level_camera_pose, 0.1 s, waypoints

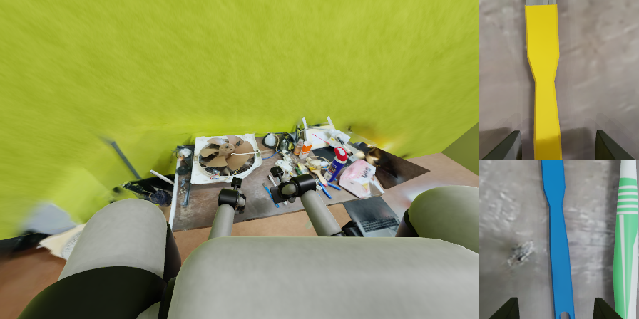R 166 637 389, -14 91 40, 95 1 31, 35. L -21 686 367, 9 91 40, 98 -1 -20, 34. Base. Camera 702, 0 72 69, 100 0 0
R542659347486591540595501531035 L495672342509591540598499480034 B500500500

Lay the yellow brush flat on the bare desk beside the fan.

R541660347485591539595502531035 L495672342509591540598499481035
